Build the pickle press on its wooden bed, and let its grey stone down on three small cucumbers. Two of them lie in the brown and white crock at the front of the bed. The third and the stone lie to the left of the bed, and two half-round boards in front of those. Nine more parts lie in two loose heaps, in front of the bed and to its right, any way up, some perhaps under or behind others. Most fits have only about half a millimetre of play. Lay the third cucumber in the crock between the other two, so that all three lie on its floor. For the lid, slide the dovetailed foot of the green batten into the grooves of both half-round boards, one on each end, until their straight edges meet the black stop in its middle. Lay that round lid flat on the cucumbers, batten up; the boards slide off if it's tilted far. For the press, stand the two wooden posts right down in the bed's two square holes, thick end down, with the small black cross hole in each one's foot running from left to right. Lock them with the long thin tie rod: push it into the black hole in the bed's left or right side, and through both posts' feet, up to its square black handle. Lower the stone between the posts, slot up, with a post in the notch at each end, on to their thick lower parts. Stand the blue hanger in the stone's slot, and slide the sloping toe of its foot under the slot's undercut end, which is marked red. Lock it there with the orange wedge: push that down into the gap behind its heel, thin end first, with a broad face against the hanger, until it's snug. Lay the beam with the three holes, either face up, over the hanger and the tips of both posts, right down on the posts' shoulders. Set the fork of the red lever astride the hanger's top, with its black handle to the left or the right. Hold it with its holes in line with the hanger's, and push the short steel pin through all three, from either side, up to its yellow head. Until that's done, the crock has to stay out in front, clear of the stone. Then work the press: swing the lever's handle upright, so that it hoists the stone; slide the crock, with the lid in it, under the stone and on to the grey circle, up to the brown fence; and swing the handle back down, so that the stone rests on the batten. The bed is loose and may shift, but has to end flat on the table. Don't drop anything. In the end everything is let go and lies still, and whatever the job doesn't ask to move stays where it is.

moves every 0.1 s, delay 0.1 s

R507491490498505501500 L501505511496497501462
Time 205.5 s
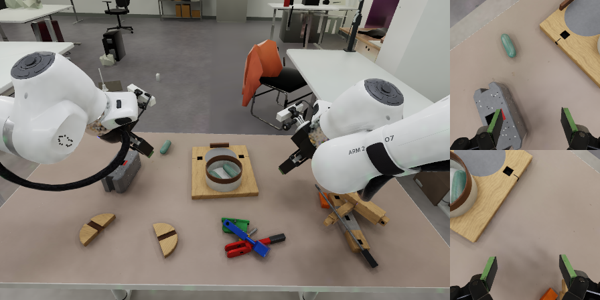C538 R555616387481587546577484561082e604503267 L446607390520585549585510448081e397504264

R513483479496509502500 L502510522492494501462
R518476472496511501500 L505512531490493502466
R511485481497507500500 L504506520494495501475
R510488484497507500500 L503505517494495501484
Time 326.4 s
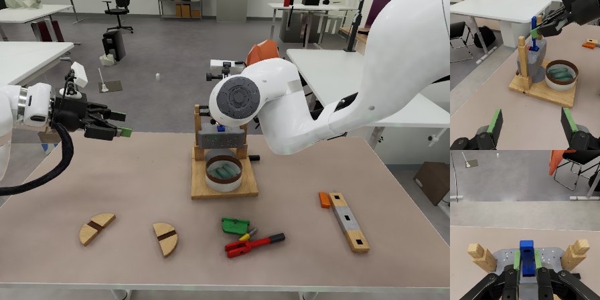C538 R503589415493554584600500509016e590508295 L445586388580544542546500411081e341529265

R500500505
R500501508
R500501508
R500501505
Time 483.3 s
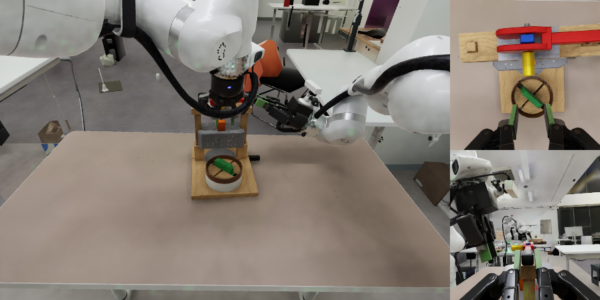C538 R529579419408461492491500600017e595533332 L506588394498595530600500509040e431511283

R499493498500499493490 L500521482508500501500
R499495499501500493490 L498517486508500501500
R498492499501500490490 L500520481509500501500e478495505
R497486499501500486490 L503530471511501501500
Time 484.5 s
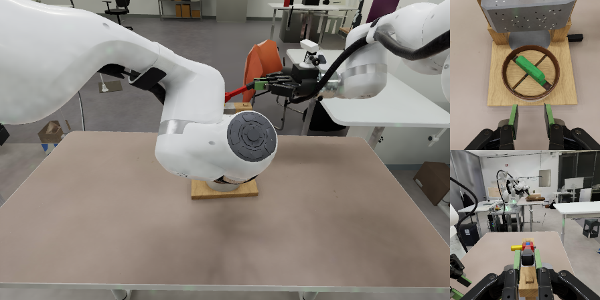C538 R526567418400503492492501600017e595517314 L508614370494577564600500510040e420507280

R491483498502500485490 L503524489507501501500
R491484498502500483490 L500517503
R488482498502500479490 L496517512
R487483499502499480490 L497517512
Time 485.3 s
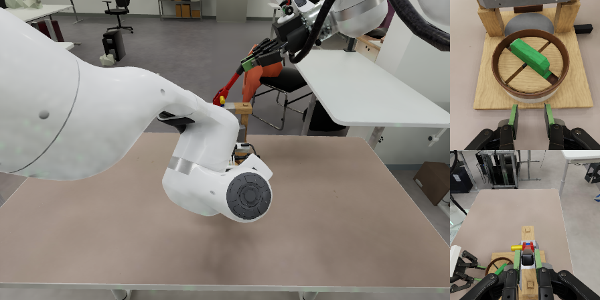C538 R515553417418557493492501600017e592512304 L507629374493571570600500509040e436513274

R484492499502500480490 L500500496
R483493500502500480490 L499501497
R490496501501499488490 L499502498
R492498501501499490490 L499502498
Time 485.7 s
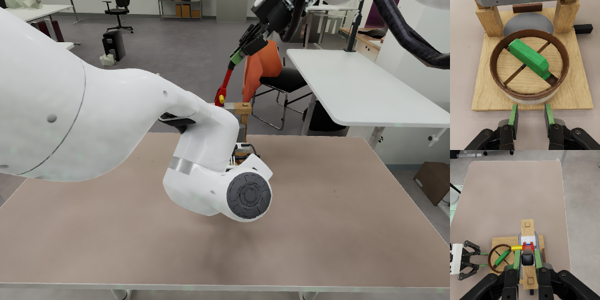C538 R509550416433574495492500600017e588513305 L508629373494571570600500509040e437513274

R493499501501500489490 L499501498
R489498499502500486490
R493499500501500492490
R498500501500500494490
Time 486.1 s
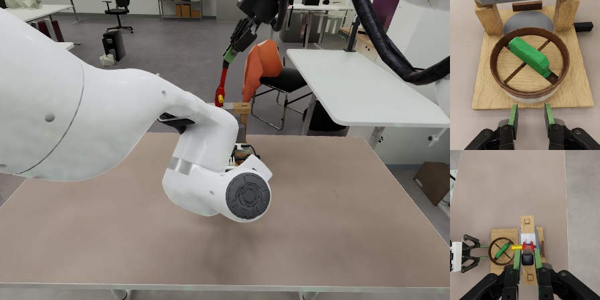C538 R505550416445584496492500600017e583516308 L508629373494571570600500509040e436513274

R497501501500499494490
R493500500501499492490
R492501500501500492490
R495501500501500491490
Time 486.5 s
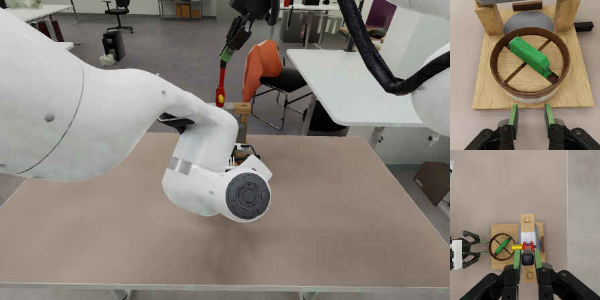C538 R503550416453588496492500600017e580519311 L508629373494571570600500509040e436513274

R496501501500500494490
R499501501
R502501501
R502501500
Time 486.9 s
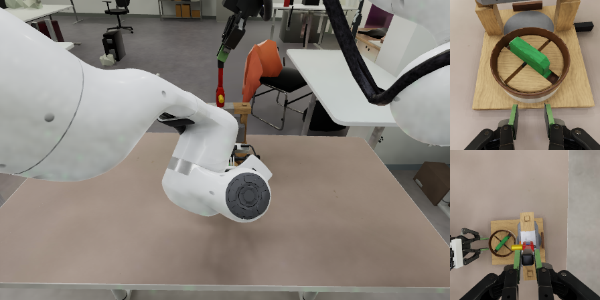C538 R502550416458591496493501600017e577522314 L508629373494571570600500509040e436513274

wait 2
L500500504
L500500507
L500500511
L500501512
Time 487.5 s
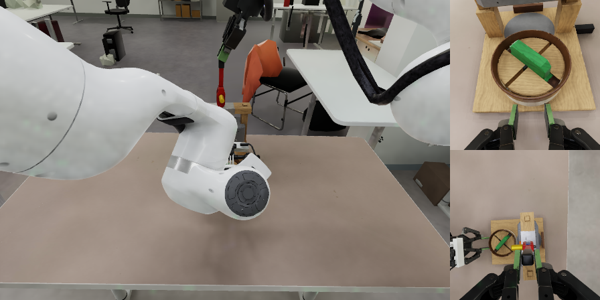C538 R502550416458591496492501600017e577522314 L507629374494571570600500509040e437513274

L499501517
L498501522
L498501526
L499501526
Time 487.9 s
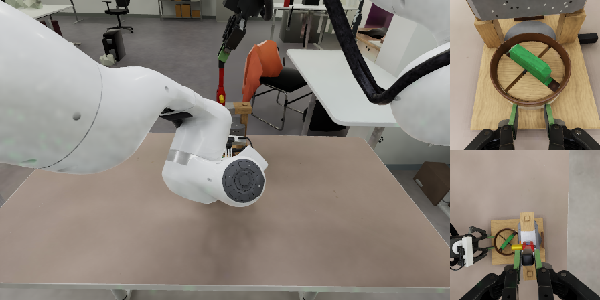C538 R502550416458591496492500600017e577522314 L506629383494571570600500509040e440515276

L499501525
L499501525
L499502522
L500502521
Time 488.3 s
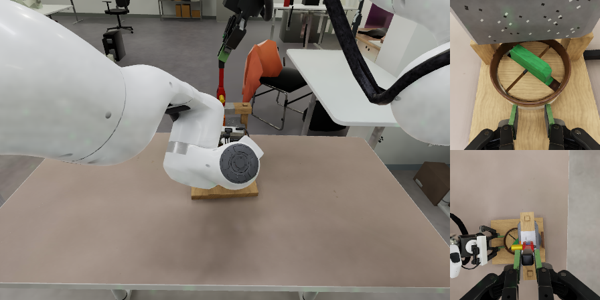C538 R502550416458591496492501600017e577522314 L505629392494571570600500509040e444517279

L501501518
L501501516
L500501510
L500502509
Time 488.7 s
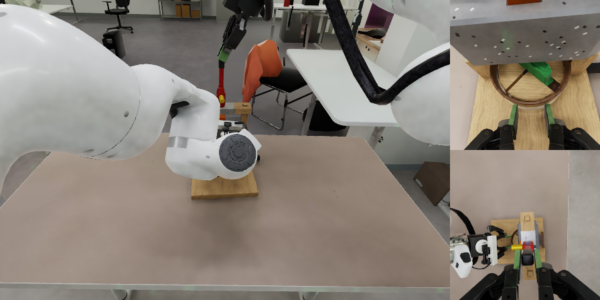C538 R502550416458591496492501600017e577522314 L505629399494571570600500509040e446520282

L500501508
L501501507
L501501506
L500502507
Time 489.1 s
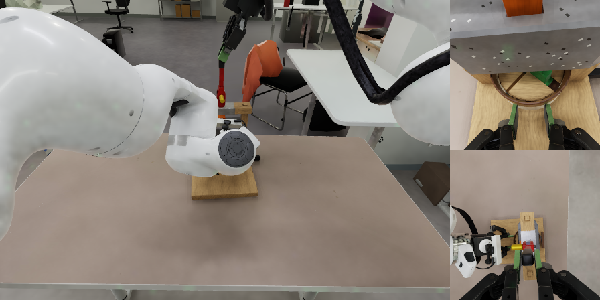C538 R502550416458591496492501600017e577522314 L505629401494571570600500509040e447520283

L500501509
L500502509
L501501506
L501501505
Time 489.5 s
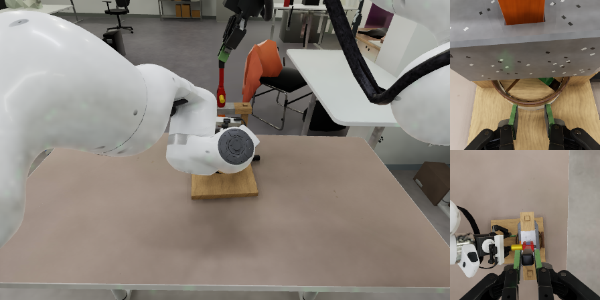C538 R502550416458591496492501600017e577522314 L504629403494572570600500509040e448521284

L501500505
L501500505
L501500505
L501500505
L501500505
L501500505
R506501501499500507490 L502500494
R513501502499499515490 L503500484
R519502502498500521490 L503500475
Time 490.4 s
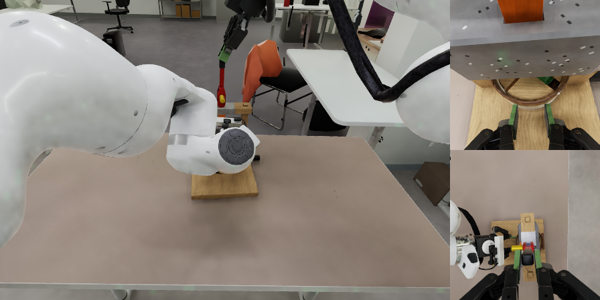C538 R503550416453588495492501600017e579520312 L505630401494571570600500509040e447521283

R518503502498500520490 L502500473
R515505502498500519490 L498498476
R515507503498500519490 L496498476
R515508502499500518490 L485495477
